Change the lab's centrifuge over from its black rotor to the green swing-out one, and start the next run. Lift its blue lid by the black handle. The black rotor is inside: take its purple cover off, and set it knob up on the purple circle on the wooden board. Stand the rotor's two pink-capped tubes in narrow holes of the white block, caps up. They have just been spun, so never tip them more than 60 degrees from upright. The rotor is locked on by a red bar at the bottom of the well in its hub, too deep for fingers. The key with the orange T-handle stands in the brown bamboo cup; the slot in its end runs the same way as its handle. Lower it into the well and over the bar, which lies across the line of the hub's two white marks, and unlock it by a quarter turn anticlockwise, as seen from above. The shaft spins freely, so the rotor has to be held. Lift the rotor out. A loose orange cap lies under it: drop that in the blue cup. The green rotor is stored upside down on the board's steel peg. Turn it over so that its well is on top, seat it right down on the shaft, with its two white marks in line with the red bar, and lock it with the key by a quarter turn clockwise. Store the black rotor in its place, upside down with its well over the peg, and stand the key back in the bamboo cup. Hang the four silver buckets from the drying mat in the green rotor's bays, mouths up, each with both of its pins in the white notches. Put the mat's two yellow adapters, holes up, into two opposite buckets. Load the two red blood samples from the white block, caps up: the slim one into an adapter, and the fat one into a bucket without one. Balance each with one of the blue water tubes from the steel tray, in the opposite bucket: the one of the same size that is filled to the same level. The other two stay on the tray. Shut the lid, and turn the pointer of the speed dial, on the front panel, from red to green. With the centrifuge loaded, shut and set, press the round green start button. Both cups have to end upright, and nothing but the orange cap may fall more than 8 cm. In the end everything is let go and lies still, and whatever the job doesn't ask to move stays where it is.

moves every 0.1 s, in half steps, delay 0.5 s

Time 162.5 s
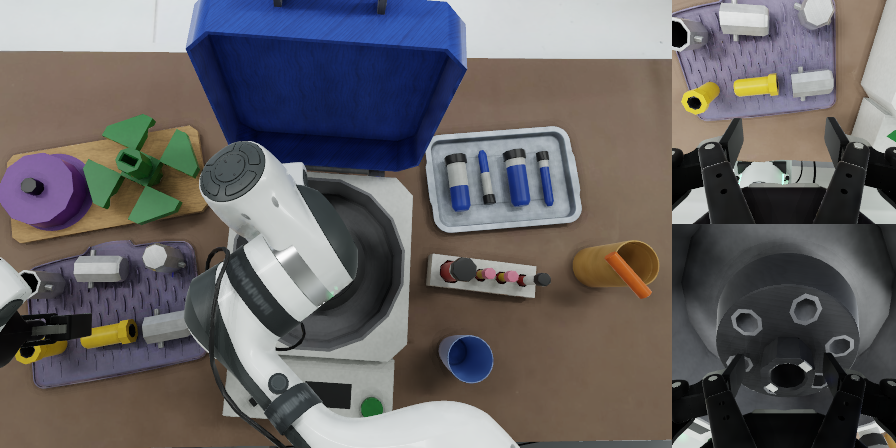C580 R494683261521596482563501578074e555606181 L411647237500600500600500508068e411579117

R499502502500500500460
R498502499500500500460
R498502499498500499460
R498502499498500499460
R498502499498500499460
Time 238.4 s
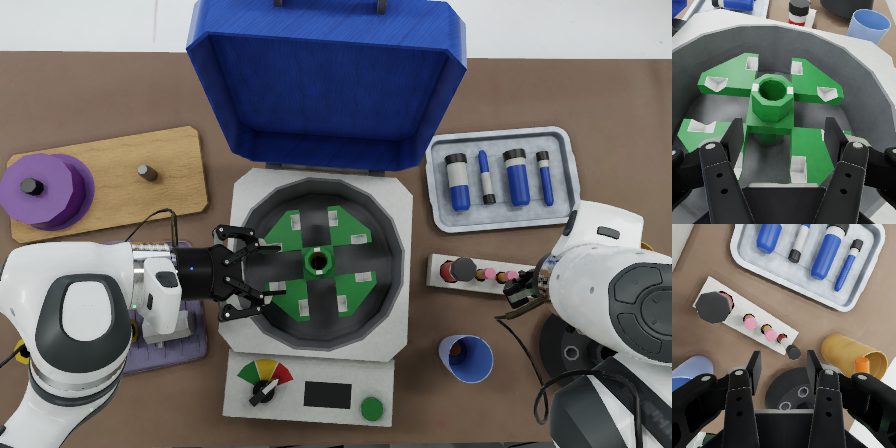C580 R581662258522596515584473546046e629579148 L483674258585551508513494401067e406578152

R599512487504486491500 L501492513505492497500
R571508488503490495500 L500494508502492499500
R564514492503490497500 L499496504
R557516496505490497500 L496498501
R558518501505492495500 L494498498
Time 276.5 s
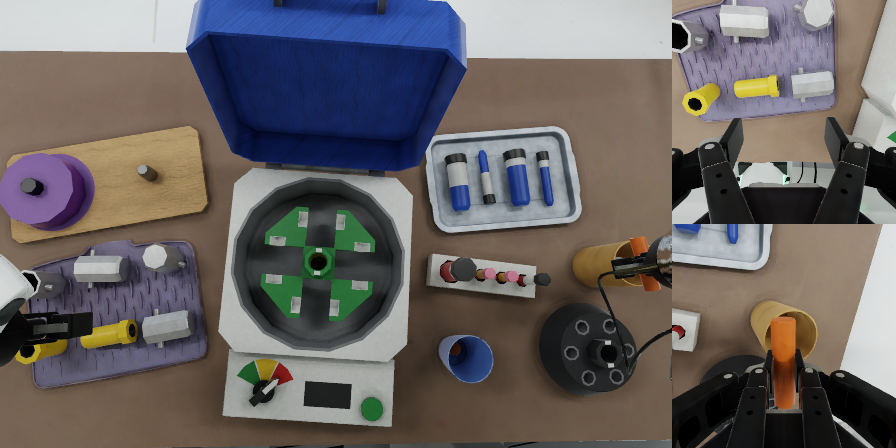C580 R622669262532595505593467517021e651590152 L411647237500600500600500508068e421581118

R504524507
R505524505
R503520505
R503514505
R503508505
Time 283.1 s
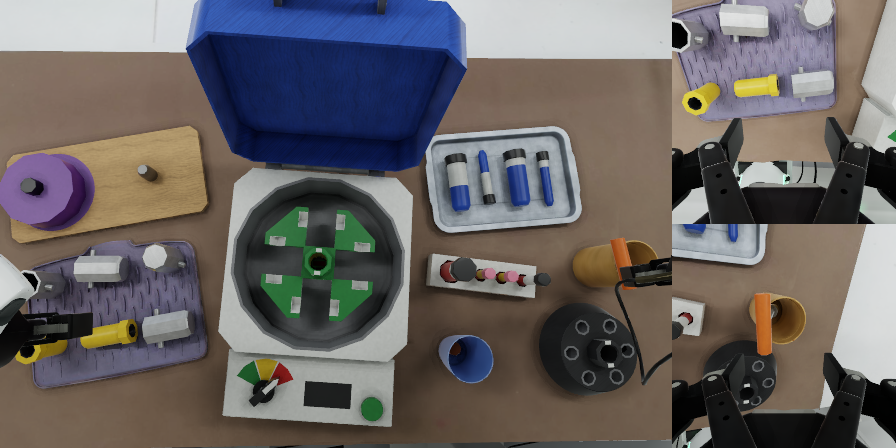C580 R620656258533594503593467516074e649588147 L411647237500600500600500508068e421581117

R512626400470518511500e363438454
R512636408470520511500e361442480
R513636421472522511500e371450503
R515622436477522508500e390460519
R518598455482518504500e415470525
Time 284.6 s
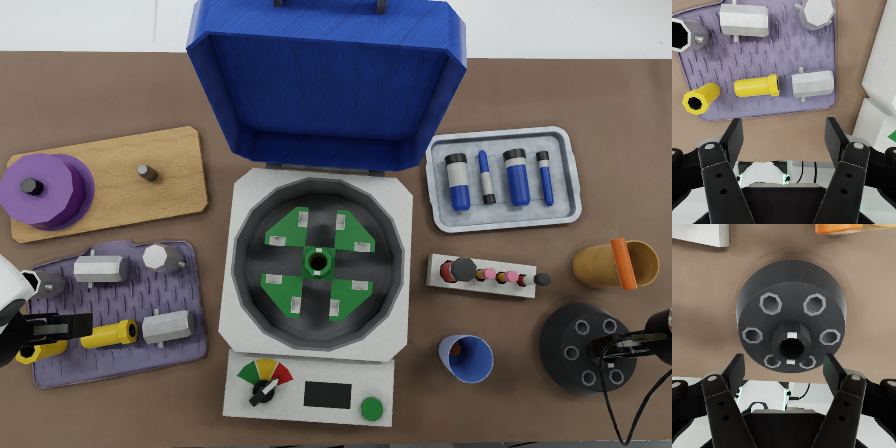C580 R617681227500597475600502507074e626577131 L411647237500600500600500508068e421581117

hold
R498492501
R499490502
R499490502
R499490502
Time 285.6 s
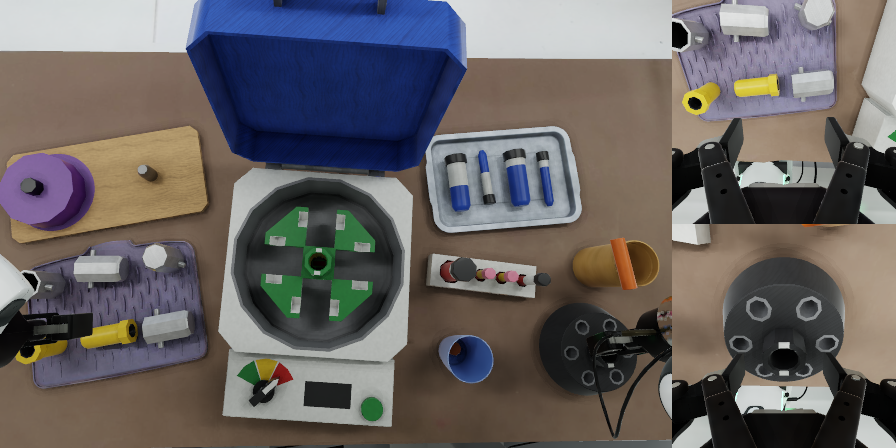C580 R619686226502596472600500505074e622576134 L411647237500600500600500508068e421581117

R497496495
R497496495
R499498496
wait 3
R499504498
R499504498
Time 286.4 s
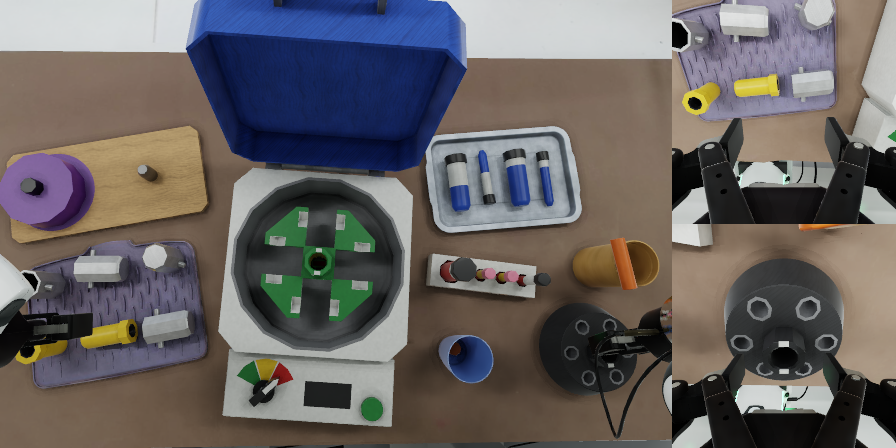C580 R619685226501596472600500505074e622576134 L411647237500600500600500508068e421581117

R499516496
R500526492
R500526494
R499528496
R500528500
R502528501
R501528502
R503528503
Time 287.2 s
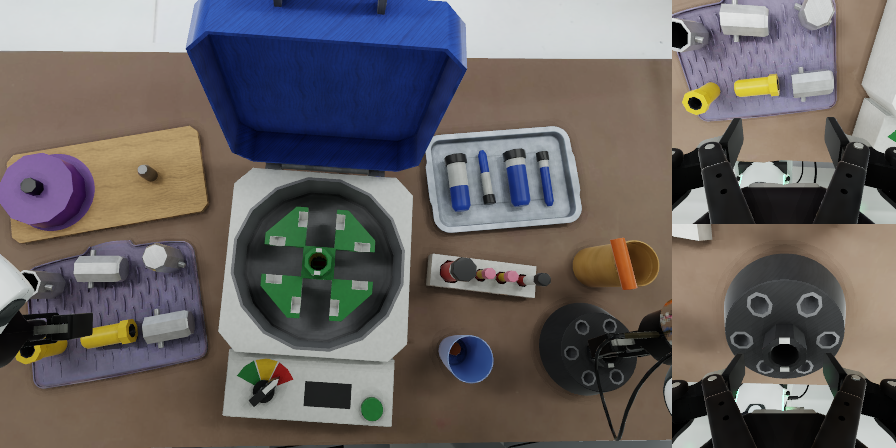C580 R619687225501596471600501505074e623576133 L411647237500600500600500508068e421581117

R505528503
R505528503503498495500
R507522506503498495500
R509516506502498494500
R510512509502500494500
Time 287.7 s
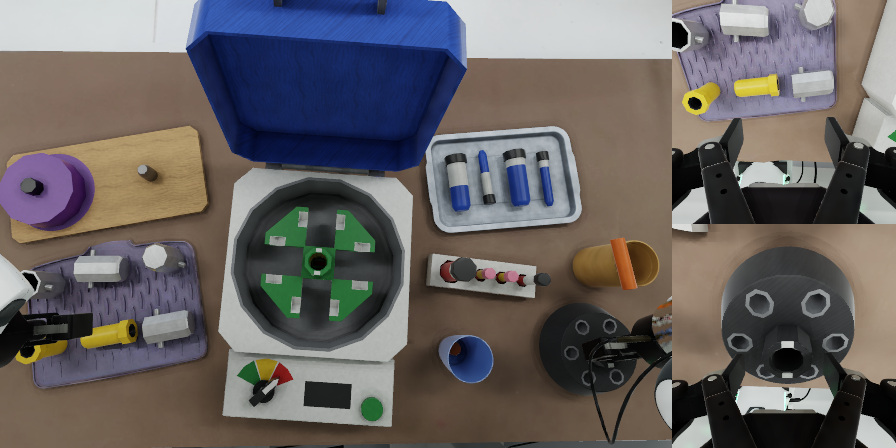C580 R618690223500596471600502505074e623576133 L411647237500600500600500508068e421581117

R512510509502500494500
R512510509502500494500
R510510509502500494500
R510510509502500494500
R511510507502500494500
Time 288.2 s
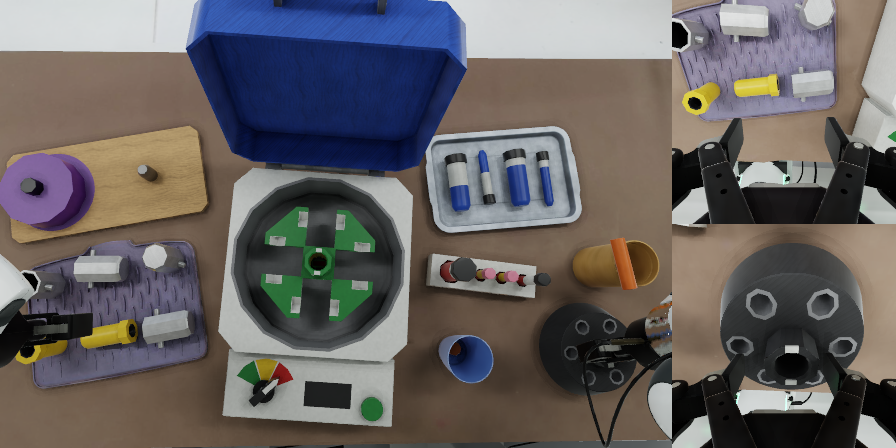C580 R618692222499596472600502505074e623576133 L411647237500600500600500508068e421581117

R509508504
R505506503
R504504501
hold
hold
hold
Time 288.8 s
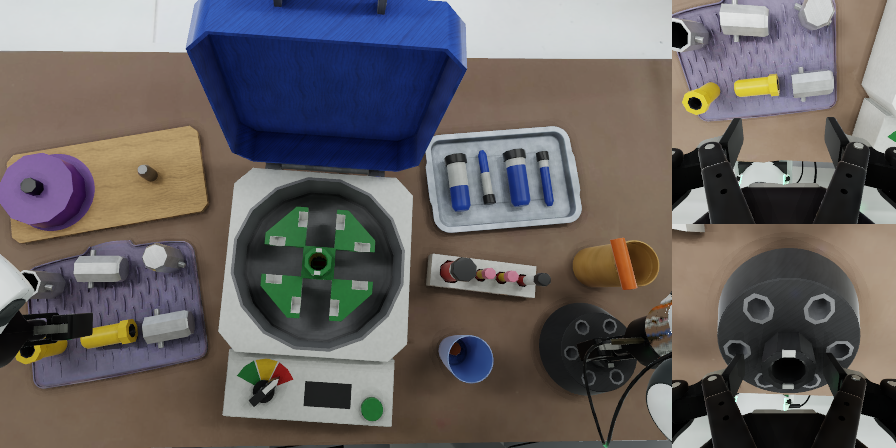C580 R619693223500596473600501506074e623576134 L411647237500600500600500508068e421581117

hold
R499496502
R499496502
R499496502
R499496502
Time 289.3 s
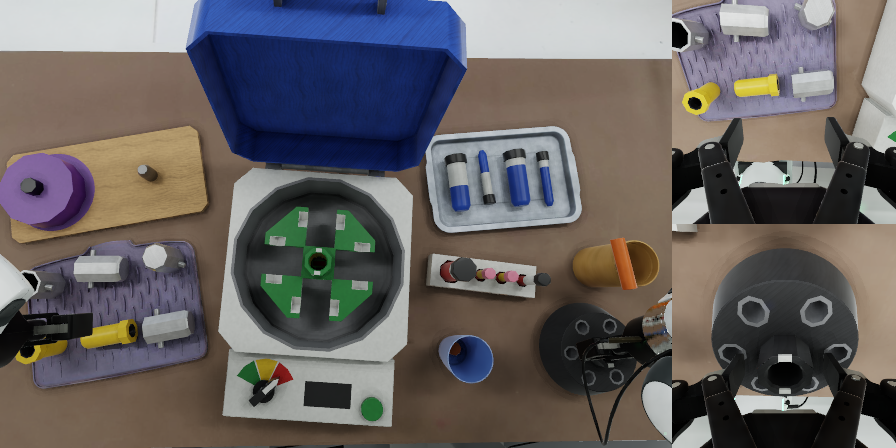C580 R619694223501596473600500505074e623576135 L411647237500600500600500508068e421581117

R499496502
R499496502
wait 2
R500498500500500500460
R501500498498500499460
R501500498498500499460
R501500498498500499460
R501500498498500499460
R501500498498500499460
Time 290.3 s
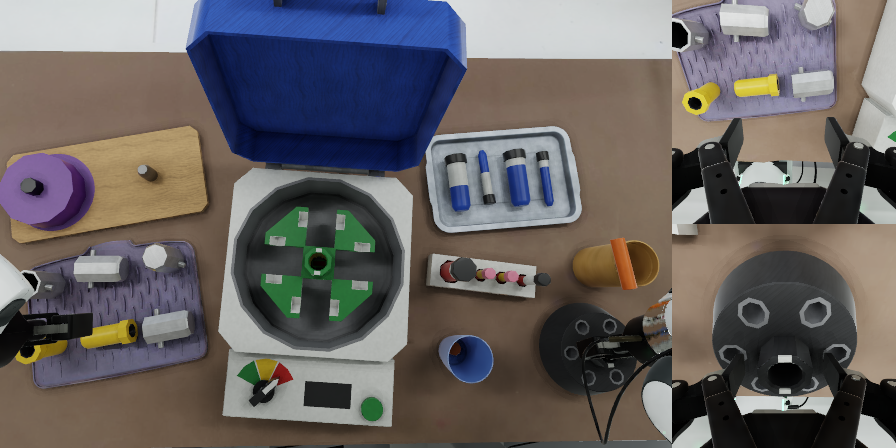C580 R619694224502596473600500505074e623576135 L411647237500600500600500508068e421581117

R501500498498500499460
hold
hold
hold
hold
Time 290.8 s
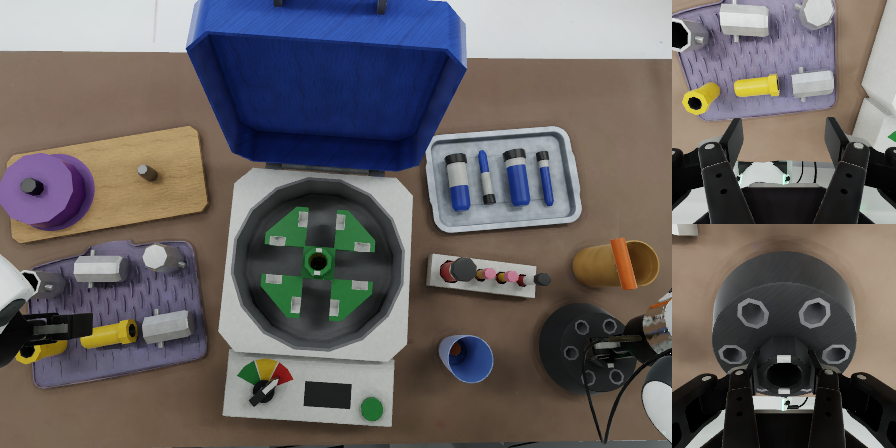C580 R619694224502596473600500505045e622576135 L411647237500600500600500508068e421581117

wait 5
R498494499 L502492499500500494500
R498488499 L506484500501500490500
R496464501501500504490 L519468499502500476500
R491440504502500507490 L532452498503500466500
R477416508502500515490 L545446495501504457506
R460398512504500524490 L552444491502506455506
R452398510507498529490 L550452490501508459506
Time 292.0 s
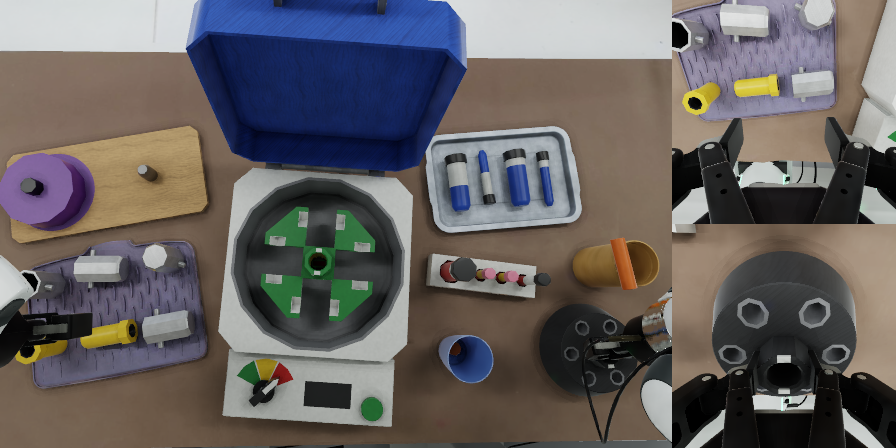C580 R619693223502596471600499505045e622576135 L411647237502600501600498509068e420581117

R436400508509496536490 L554462491499508463500
R425402503510494542490 L558468492499508463500
R413404500509494546490 L562470492500508461500
R432424501509494537490 L546478491499508471500
R429428502509494537490 L548480492500508469500
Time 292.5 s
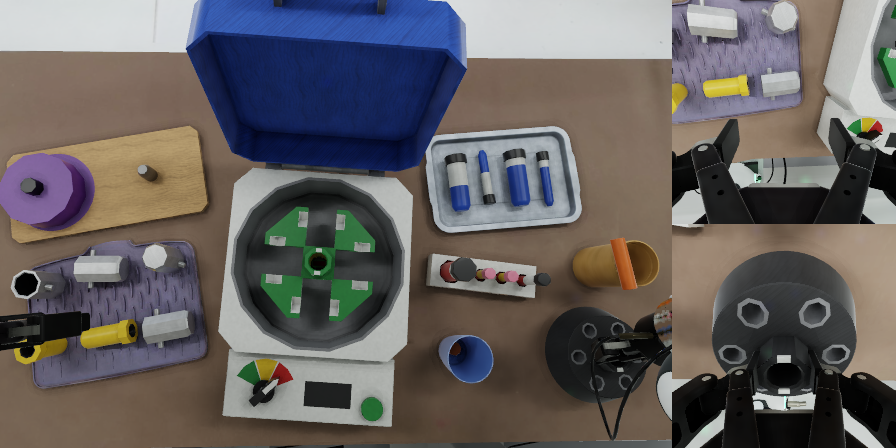C580 R617684223499594467600502503045e622576134 L416639237523597504597477511074e418580117

R425428503508496539490 L556482492501508463500
R423430501508496541490 L558486491501508463500
R417426503507496543490 L567488489501508457500
R413424502507496545490 L578486487503508451500
R432434501509496537490 L561490487502508461500
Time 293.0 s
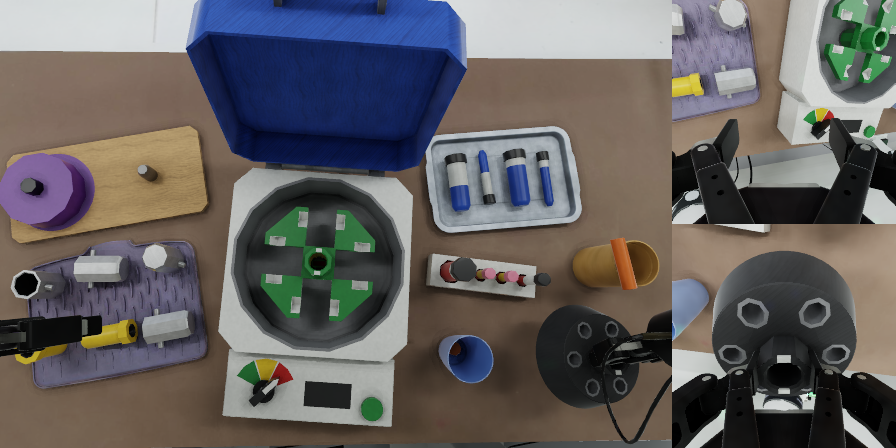C580 R605672224482593467598520503045e625577132 L426633237543590506589456510074e416580115

R430434500508496539490 L563492488502508459500
R423432501508496541490 L571488490503506455500
R411426501506496547490 L585486491505506448500
R406422502508498550490 L589490490507504444500
R404420502508498550490 L589492492507504444500
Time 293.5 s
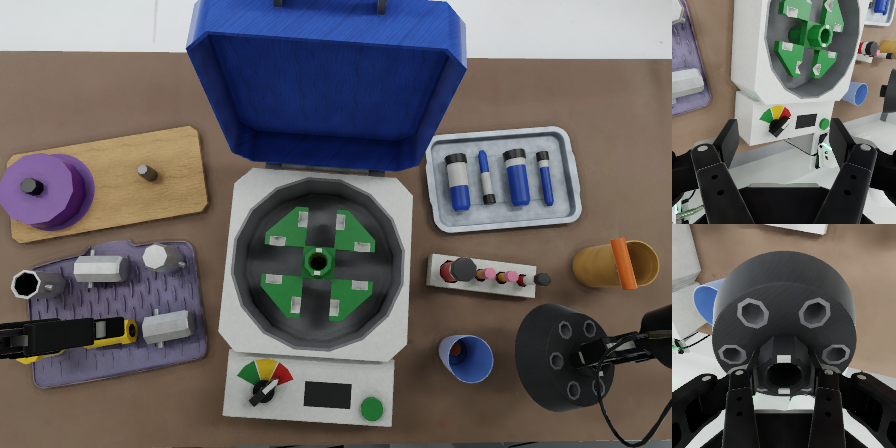C580 R593665225468588466594535502045e626577133 L437631237563578507577437509074e414580115

R404420502508498550490 L588494494507502444500
R406422504508498550490 L588494494508502444500
R406422504508500550490 L590496497508502444500
R405424508508500550490 L589498499507502444500
R406424510508502550490 L588498503506502446500
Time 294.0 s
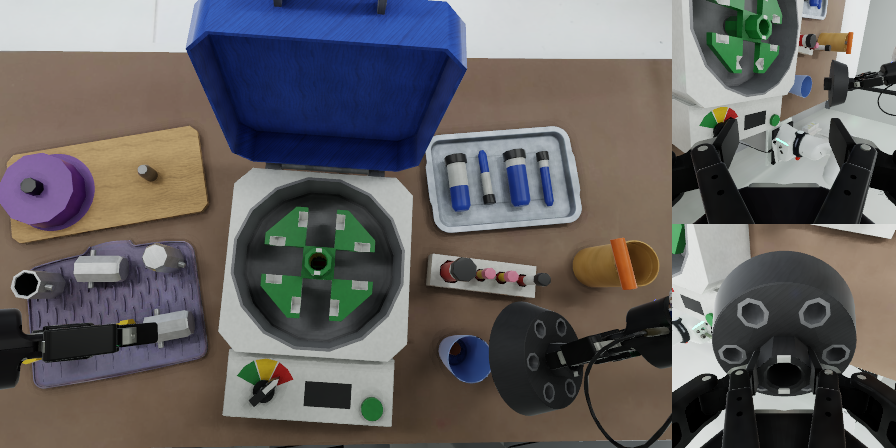C580 R579658226452580465586552502045e627577134 L451628237584554507554416506074e411580114

R406426512508502550490 L591502509505502448500
R405428514506502549490 L593504514505504450500
R405432516506502549490 L571508514503504466500
R406436519506504547490 L546510514501504480500
R406442521504504547490 L523504514501502490500
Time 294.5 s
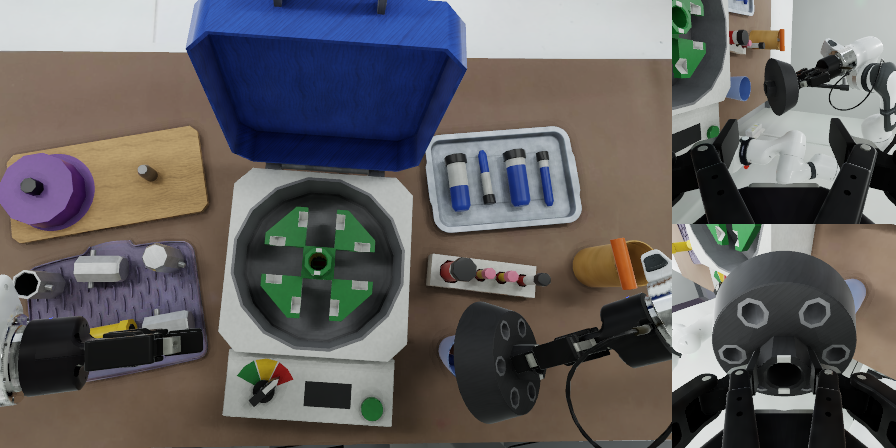C580 R560649226435566463571571502045e628578137 L469625235598518510518402502074e408579114

R407446523504504547490 L513498514502502494500
R407450523504504547490 L512496509
R406452527504504547490 L512496509
R407452529502506546490 L512498509
R409450530503506544490 L511498507
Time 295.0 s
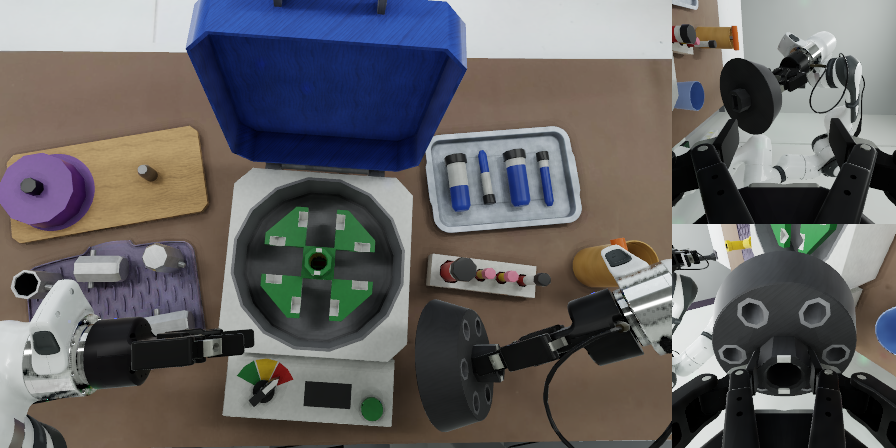C580 R544640227423552463555584502045e628578141 L478626235600502510502400501074e405578118

R410452534503506544490 L509500506
R411450539503506544490 L505500503
R415452542503506542490
R425454540502506538490
R438458538504506532490 L499498498
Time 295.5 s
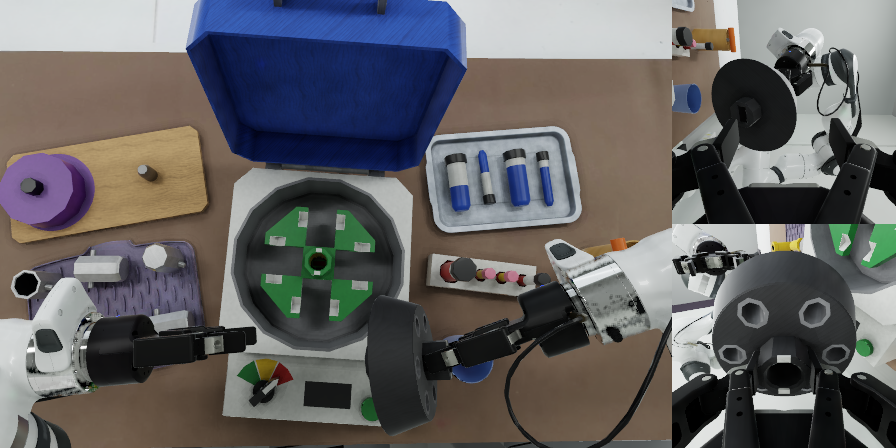C580 R525635228413530461532595500045e622577148 L479626236600501510501400500074e405578120

R451462537505506528490 L499498498
R464462534504506524490 L497498497
R473460532505506522490 L497498497
R482460530505506520490 L497498497
R485460527505506520490
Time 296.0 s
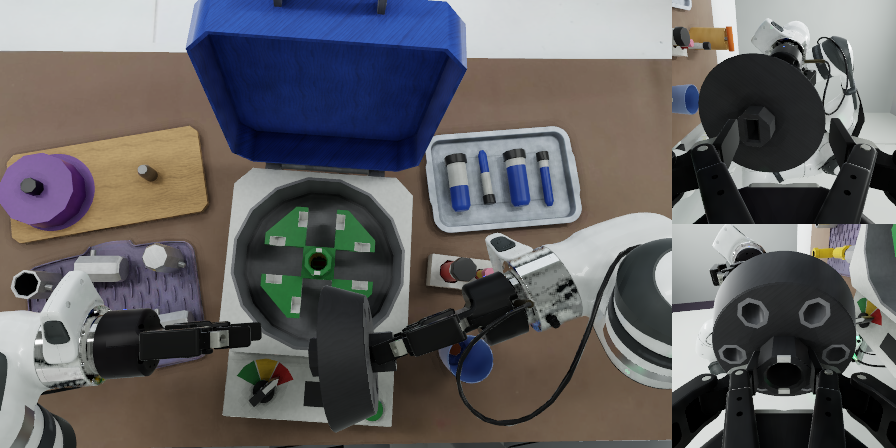C580 R509632231408513462515599498045e612576155 L480626237600500508500400500074e405577122

R491460525503506519490
R491462525504506518490
R489462526504506518490
R489462526504506518490
R491464525504506516490
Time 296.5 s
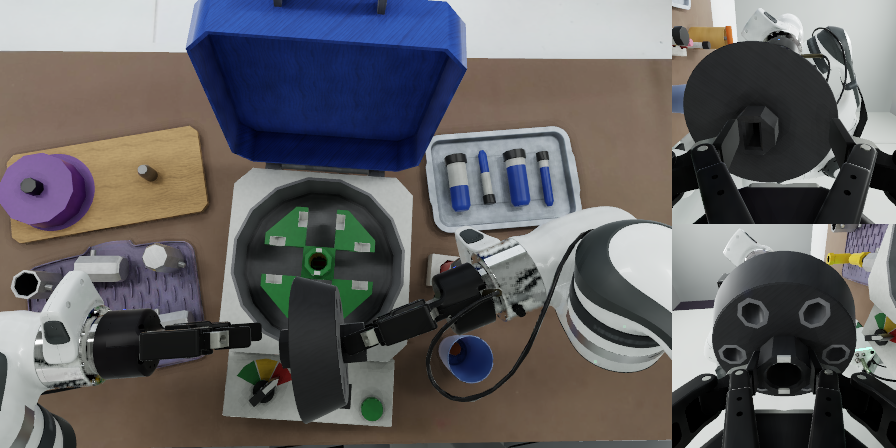C580 R503632233408508462509600499045e603576158 L480626237600500508500400500074e405577122

R498466522505506514490
R503466521505508514490
R505462520505508514490
R508460519505508514490
R508460519503508513490
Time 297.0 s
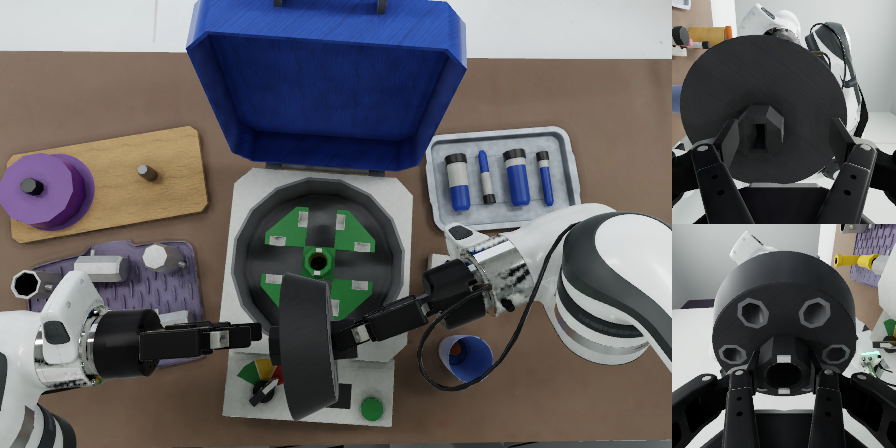C580 R500631234408505461506600498045e599576159 L480626237600500508500400500074e405577122

R507466514503506511490
R507474506502504509490
R504482499500502506490
R502488494 L501504496
R502490492 L501504498
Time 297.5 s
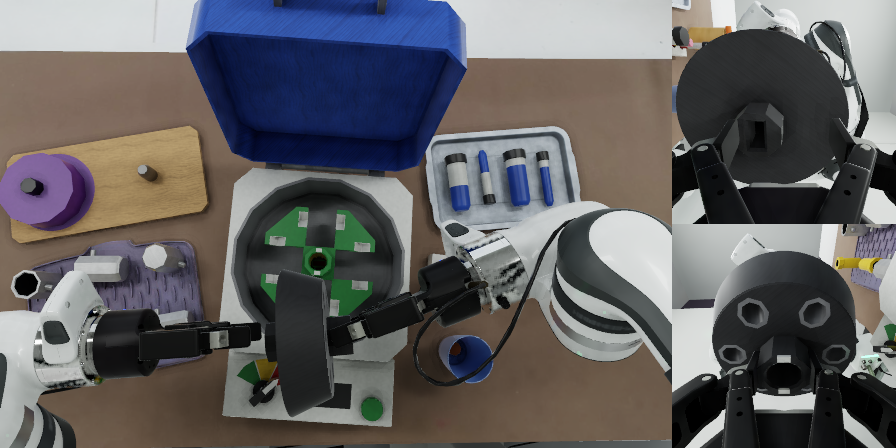C580 R500630236407504463504600499045e598577160 L480626237600500509500400500074e405577122

R502494492 L501504498
R503496495
R503500495
R503504497
R501506496
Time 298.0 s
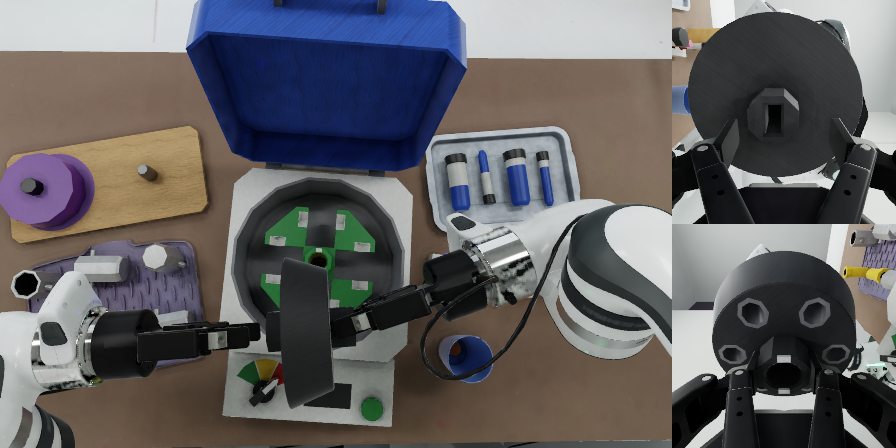C580 R500627238407501464501600501045e598577159 L479626237600500509500400500074e405577122

R501506498
R500504500
hold
hold
hold
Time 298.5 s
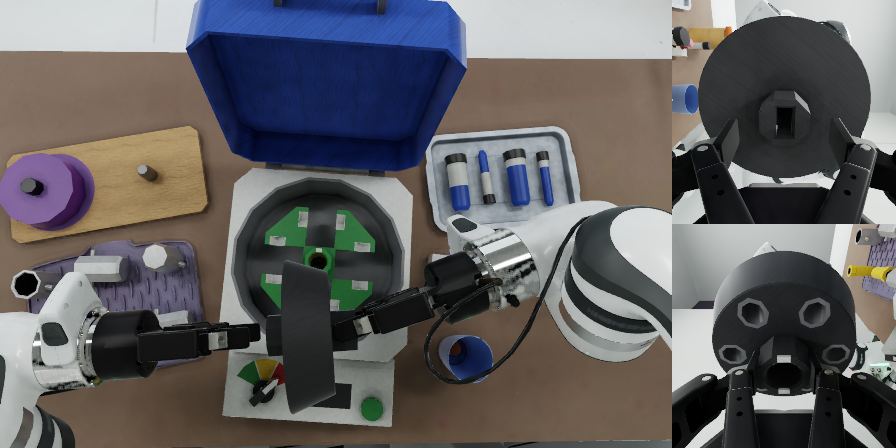C580 R501626237407500464500600500045e600576159 L479626237600500509500400500074e405577122

hold
hold
hold
hold
hold
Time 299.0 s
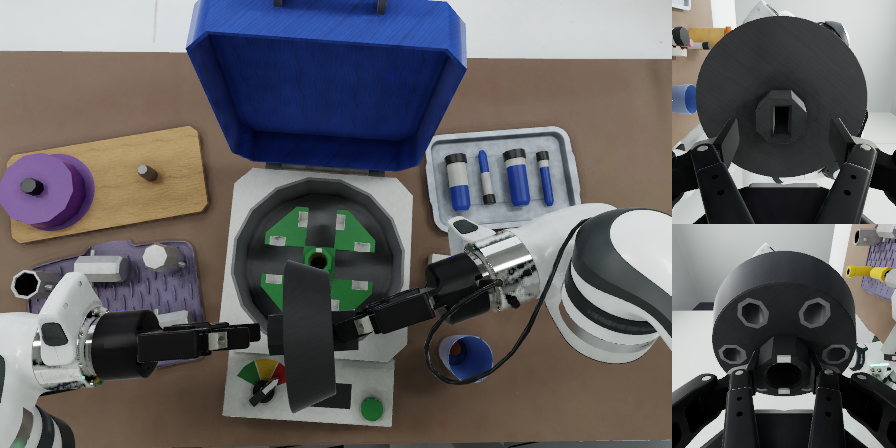C580 R501627237406500465500600500045e600576159 L479626237600500509500400500074e405577122

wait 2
L502502499
L510504501500502500500
L518506501500504500500
L526506503
L530504506
L530502510
L529500514
L530500518
L532500521
L529500524
L522500525
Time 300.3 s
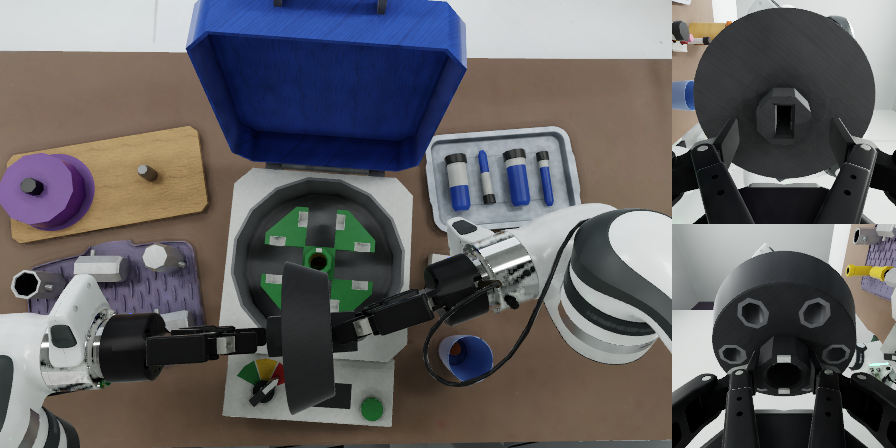C580 R501627237406500465500600500045e600576159 L482627235600501506501400500074e406577122

L518500525
L514500524
L514500524
L513502522
L509504519
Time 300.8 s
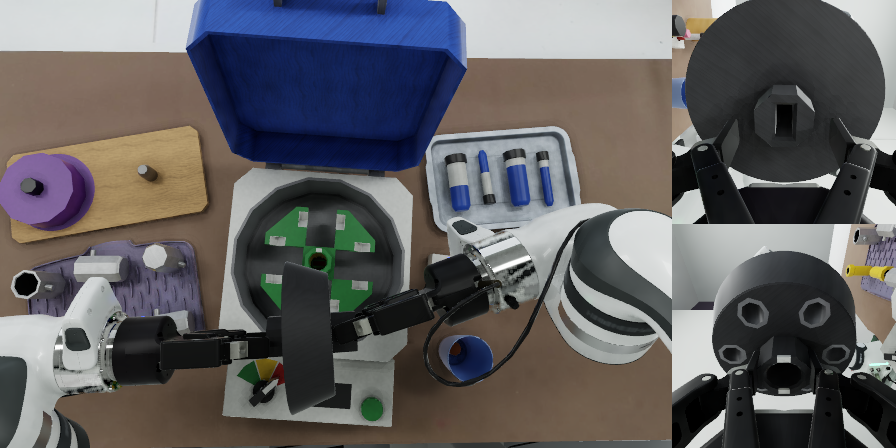C580 R501627237406500465500600500045e600576159 L485627234600501506501400500074e406577122

L507506514
L502504509
L499502504
hold
L497498495
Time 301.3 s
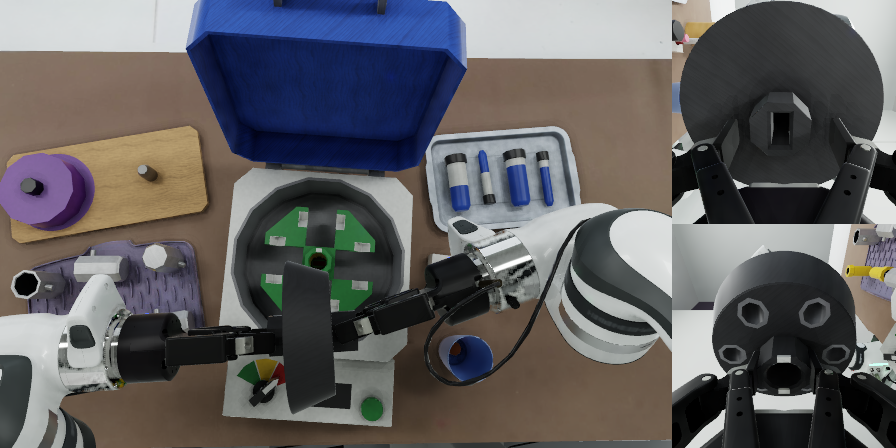C580 R501627237406500465500600500045e600576159 L487626236600500507500400501074e406577123

L498498493
L498498493
L498498493
L498498493
L498498493
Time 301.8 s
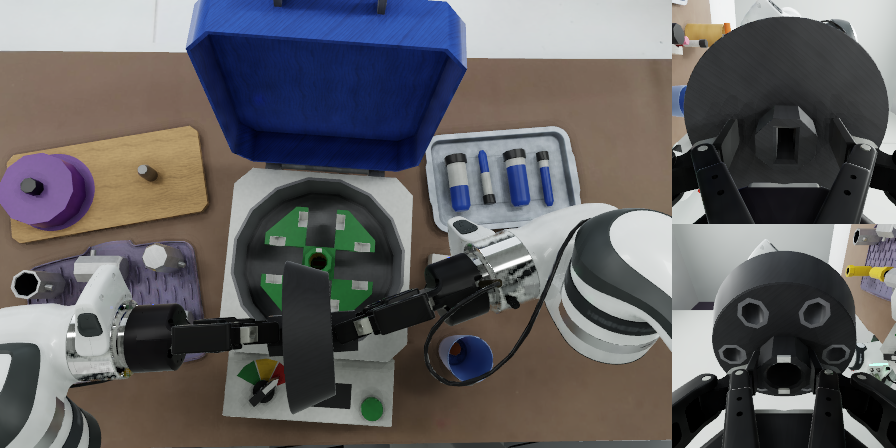C580 R501627237406500465500600500045e600576159 L487627238600500507500400501074e405577126

L498498493
L498498493
L498498493
L498498493
L498498493
L498498493
L497498495
L499498496
hold
L498498499499500498460
L499500502499502498460
L499500502498502499460
